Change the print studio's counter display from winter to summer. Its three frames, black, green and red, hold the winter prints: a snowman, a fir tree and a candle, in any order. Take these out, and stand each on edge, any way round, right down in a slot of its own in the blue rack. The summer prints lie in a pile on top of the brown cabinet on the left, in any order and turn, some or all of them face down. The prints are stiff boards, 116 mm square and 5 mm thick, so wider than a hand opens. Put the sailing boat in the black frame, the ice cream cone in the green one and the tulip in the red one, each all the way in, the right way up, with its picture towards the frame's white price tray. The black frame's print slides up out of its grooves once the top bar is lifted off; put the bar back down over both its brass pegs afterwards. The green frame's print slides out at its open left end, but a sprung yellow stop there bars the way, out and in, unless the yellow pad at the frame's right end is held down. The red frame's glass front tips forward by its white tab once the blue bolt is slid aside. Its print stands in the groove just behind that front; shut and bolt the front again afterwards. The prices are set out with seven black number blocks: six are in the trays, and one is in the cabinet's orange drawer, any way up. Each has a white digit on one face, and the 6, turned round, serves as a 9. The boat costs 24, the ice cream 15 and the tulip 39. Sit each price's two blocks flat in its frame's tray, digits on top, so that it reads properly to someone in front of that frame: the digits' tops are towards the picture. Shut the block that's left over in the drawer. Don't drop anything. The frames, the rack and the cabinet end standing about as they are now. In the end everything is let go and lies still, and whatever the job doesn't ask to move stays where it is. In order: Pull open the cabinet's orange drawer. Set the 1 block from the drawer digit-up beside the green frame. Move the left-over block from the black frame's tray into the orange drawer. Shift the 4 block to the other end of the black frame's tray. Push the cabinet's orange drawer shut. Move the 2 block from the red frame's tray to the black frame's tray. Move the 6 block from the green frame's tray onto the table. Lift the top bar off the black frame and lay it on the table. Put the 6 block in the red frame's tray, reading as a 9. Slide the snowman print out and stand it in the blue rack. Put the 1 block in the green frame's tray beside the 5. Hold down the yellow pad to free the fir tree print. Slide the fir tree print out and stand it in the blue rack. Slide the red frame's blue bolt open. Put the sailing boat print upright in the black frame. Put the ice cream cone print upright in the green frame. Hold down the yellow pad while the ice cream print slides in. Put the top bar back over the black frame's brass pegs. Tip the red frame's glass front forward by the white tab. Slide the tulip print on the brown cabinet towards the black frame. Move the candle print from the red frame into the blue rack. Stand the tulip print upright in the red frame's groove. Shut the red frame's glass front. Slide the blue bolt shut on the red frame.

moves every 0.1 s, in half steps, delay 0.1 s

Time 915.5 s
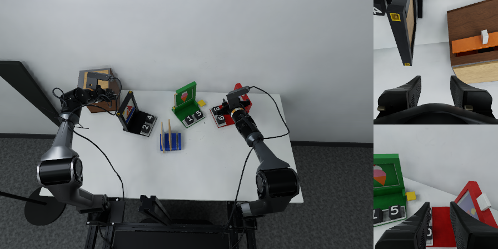C562 R554698390484551584595484527028 L415687393510576565401502514044

R598492504519490530500 L398474574501472496500
R610496508510484529500 L376468593505468493500
R574516523497480523500 L369478598509466493500
R540524540492480515500 L373490596511468492500
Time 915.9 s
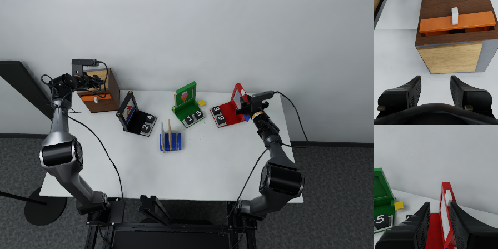C562 R573698392473538588595498530028 L396683409501574567400505496044

R509522549493486509500 L403518571509476493500
R496522551497492505500 L432542549507482495500
R495514535 L463550526504490497500
R497508519 L482546515506494499500
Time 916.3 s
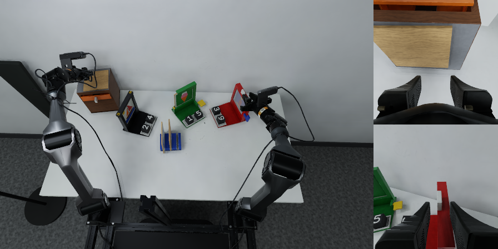C562 R574701398466539586593503535028 L383689419496572569401508486044

R499502510 L491528505
R503500508 L492510503
R503500508 L494496501
R503500508 L494492501
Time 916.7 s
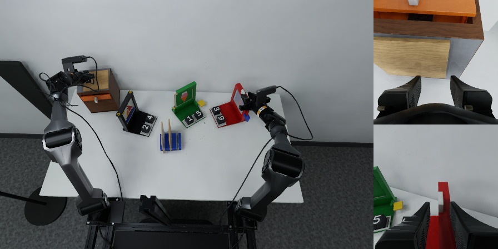C562 R573702399466540585593503536028 L382695420496572570402509484044

R503500506 L496494499
L496494499
L496494499
L496492499
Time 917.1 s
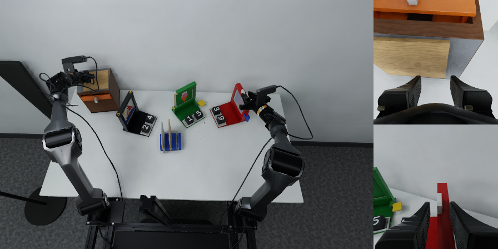C562 R574702400466539585593503536028 L382695420496571570402509484044

L496494499
L498494500
L500494500
L500494500
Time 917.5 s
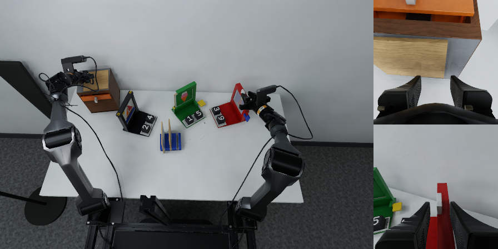C562 R574702400466539585593503536028 L382694420495571570402509484044

L500494500
L500496500
L500496500
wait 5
R496504513 L500512498
R489510524 L499522496500498500500
R486512530 L499532492498496500500
R488514530 L501538492
R493508519 L503528495
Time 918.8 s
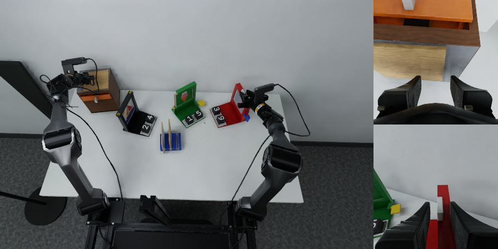C562 R572703404466539585593504536028 L381697419494571570402509483044

R498504510 L506516497
L506506499
L508504501
L508504501
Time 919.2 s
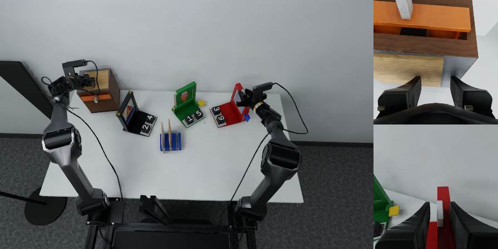C562 R571704406466539585593504535028 L381699418493571570402509482044

L508506501
L506506499
L504504499
R500500500500500500472 L514502502
R500500500500500500472 L525500504
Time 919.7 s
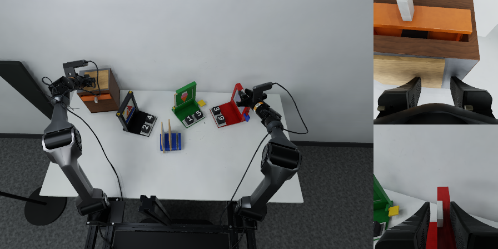C562 R571704406466539585593503536021 L381700418494571570402509482044

R500500500500500500486 L533500505500498500500
R500500500500500500493 L535502505
R500500500500500502493 L533502503
R500500500500500502493 L533502503
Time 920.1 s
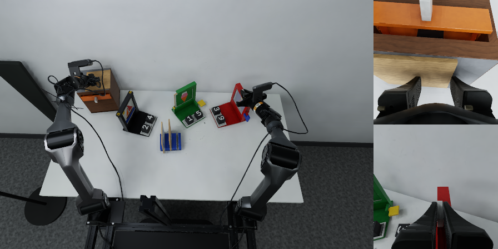C562 R571704406466539585593503536008 L387699419494571570402509482044

R489498492503500491493 L533502503
R478498485506500485493 L533502503
R471500482509500476493 L531498502
R469500482510500474493 L527496502
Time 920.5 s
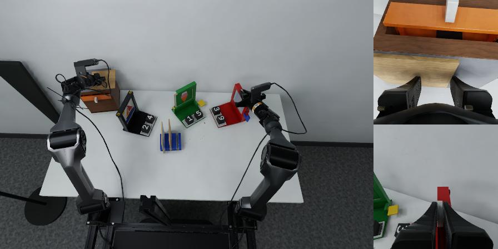C562 R570704405468539586593498536008 L393699420494571570402509482044

R469502482511500476493 L516474500500498498500
R471502484509500476493 L508452497
R473502484509500478493 L511444480508482489480
R473504484509500478493 L517444463515466480480
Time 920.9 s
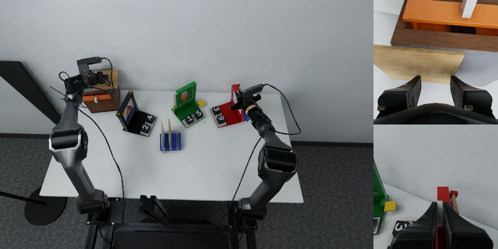C562 R565705403474539588592483535008 L397695420494571570402511481039

R474502486509500478493 L528462445527454464490
R474500486511500480493 L537480436537450450500
R474502486509500480493 L537496438543456439500
R476502485509500480493 L538502442547462432500
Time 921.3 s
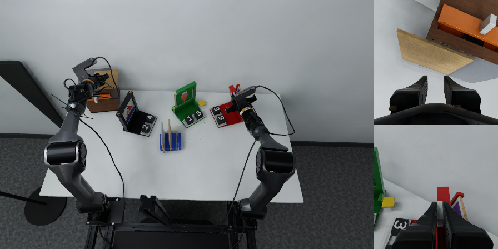C562 R560706402479538590589469534008 L402689408489560579417539459024

R476510487509500480493 L537510452548472426500
R474518488507500479493 L536516458547478422500
R474518486509500476493 L539524466544488419500
R474518486509500476493 L542530471544498419500
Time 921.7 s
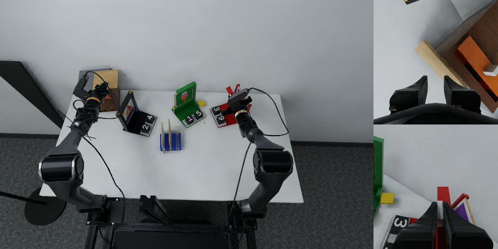C562 R556707400483536592584457532008 L406693399496541591450578463024

R472522486510500472493 L541534480539508419500
R469524484512500470493 L539536488535512420500
R471526484510502470493 L530536510524514434500
R474526486510502472493 L524530525519514451500
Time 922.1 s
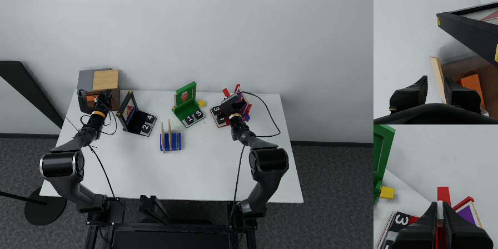C562 R551710398489533594576442529008 L413699396512518598489598483024

R485516492508500483493 L514518538514508472500
R491506497505500491493 L509510547512504486500
R496500499 L506502538508502497500
L501502522
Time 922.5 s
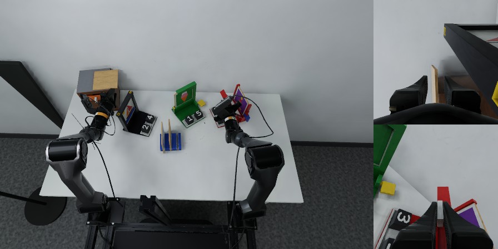C562 R549712398492532595572436528008 L414701401517510598500599489024

L499504510
L499508508
L499508508
L499508508
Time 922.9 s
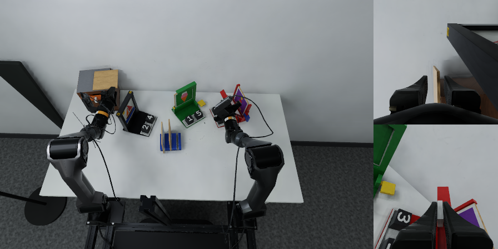C562 R549712398492531595572436527008 L414701402517509598501600491024

L499506504
hold
hold
hold
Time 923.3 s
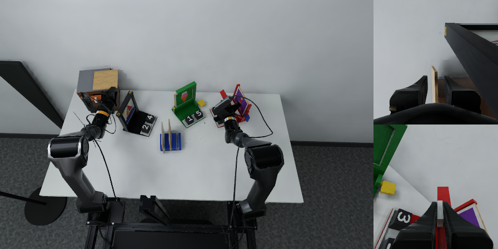C562 R549712398492531595571435527008 L414702403517509598501600490024

hold
hold
R500500498500500500521 L500500500
R500500498500500500521
R502494475498500500515
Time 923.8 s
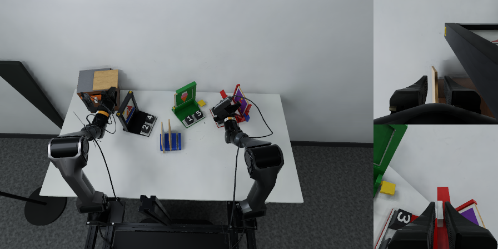C562 R549711398492530595571435527026 L414702403517509598501600490024

R505490451
R514474447491504509500
R521462454484508517500
R541454476466516531500
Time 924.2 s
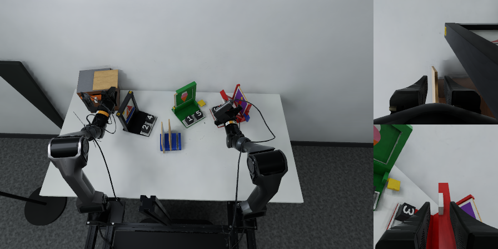C562 R549709391491533594572437528027 L414702403517509598501600490024

R557454491448522544500
R578458509436524548500
R587464515430522547500
R592482521428514547500
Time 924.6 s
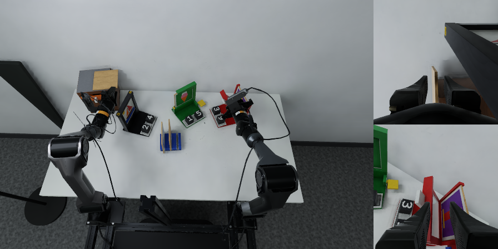C562 R562700393493558581588466532027 L414702403517509598501600490024

R592498523428508549500
R564526525444502543500
R536542525458496533500
R508546525477494520500
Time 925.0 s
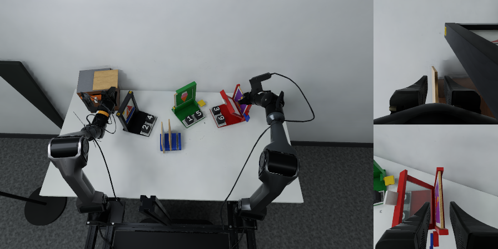C562 R576702399481577561595498531027 L414702403517509598501600490024

R492542526489494510500
R488524516497496505500
R493506509
R495492505
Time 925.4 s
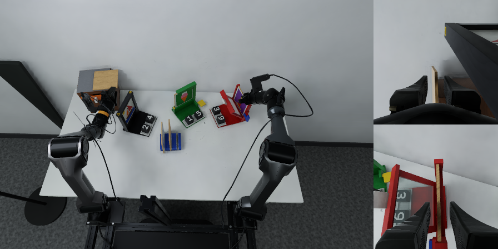C562 R576709401478580556594504532027 L414702403517509598501600490024

R495488505
R495490505
R494490503
R496492501
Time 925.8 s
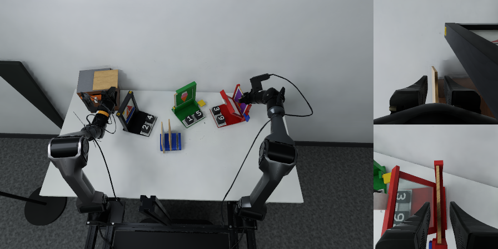C562 R575709402477580556594504533027 L414702403517509598501600490024

R498496500
hold
hold
R499504496
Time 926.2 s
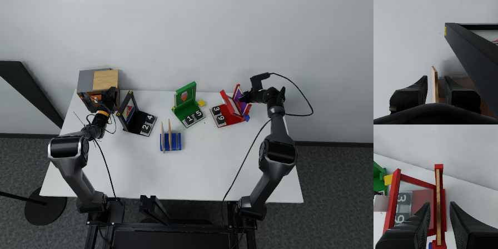C562 R575708403477579557594503533027 L414702403517509598501600490024

R499504496
hold
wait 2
R495514509 L502500512504500499500
R493526519 L503498522506500499500
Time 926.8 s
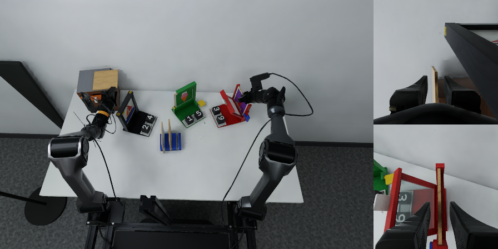C562 R575708402477579556594504534027 L414702403517509598501600491024

R492532526 L502496530508500499500
R493530531 L503496534510500497500
R498514527 L501496532510498497500
R501502518 L500496530508498497500
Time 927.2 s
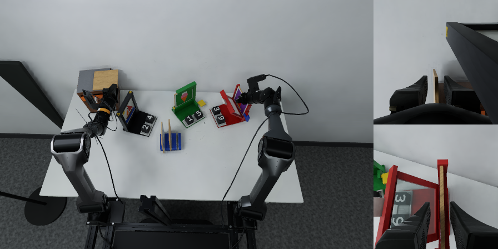C562 R573715405476580554594505534027 L415702409518505598501600495024

R504494512504504499500 L499496518506498499500
R503492510 L497496509
R503492510 L498496502
R503494508 L498496502
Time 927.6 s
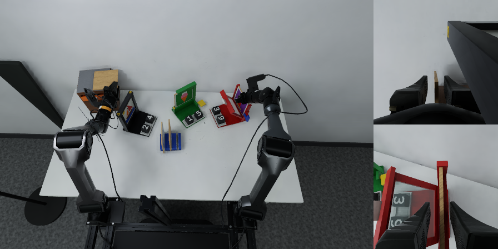C562 R573714406476580555594505534027 L415702411518503598501600497024

R503496506 L498498500
R503498504 L498498500
R502500502502500498473
R502500500502500498473
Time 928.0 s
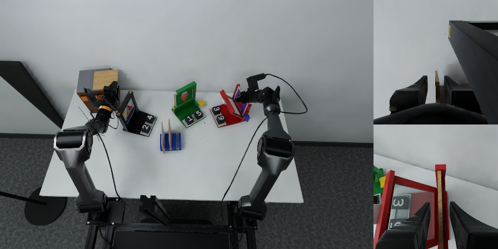C562 R573714407476579556594505533014 L415702411517502598501600497024

R502500500500500498487
hold
hold
hold
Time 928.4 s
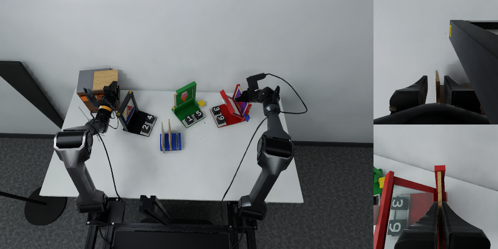C562 R573714407477579557594504533005 L415702411517502599502600498024

R499482496 L500500500500500500476
R499460492500498498496 L500502500500500500476
R499440492 L500502500500500500491
R497424492
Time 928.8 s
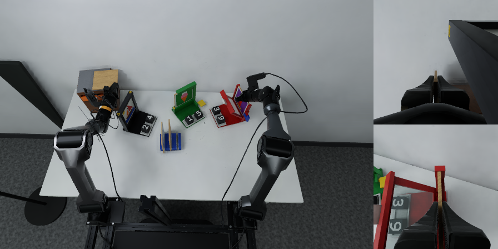C562 R574712407477580556594504533005 L415702412517502599502600497005

R493412495
R493406495
R493404493507500505496 L500480500
R496404486513500506496 L500462498
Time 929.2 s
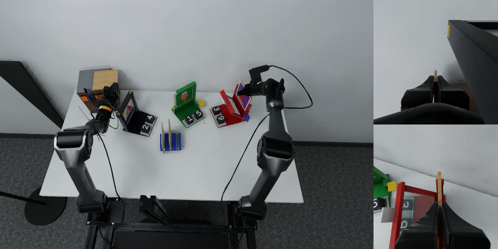C562 R573700407477580556594503533005 L415702412517502599502600497005

R500402484522500509496 L503450491503504518496
R503398481526500510496 L510440484505508536496
R504408483526500510496 L522442472509514563496
R504422487524500509496 L529448463513518585496
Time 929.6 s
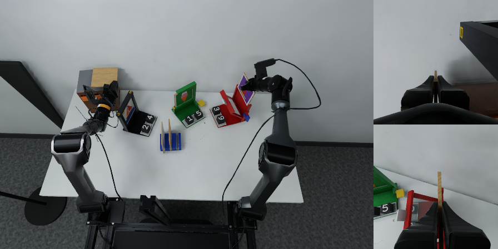C562 R573684405474572564594504534005 L417694410520503598487599500005

R503450493517500506496 L534460455516520597496
R501472496509500505496 L539472452519520598496
R502486498 L541478451523522600496
R502488498 L541478451525522597496
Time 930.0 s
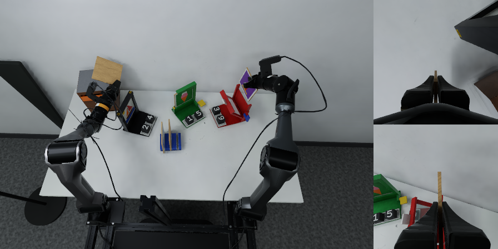C562 R574679404473568568594504534005 L424688404530506595444582513005

R501488496 L543478451527522597496
R499490496 L543480449529524597496
R499490496 L543482449533524596496
R500492498 L545484449534526594496
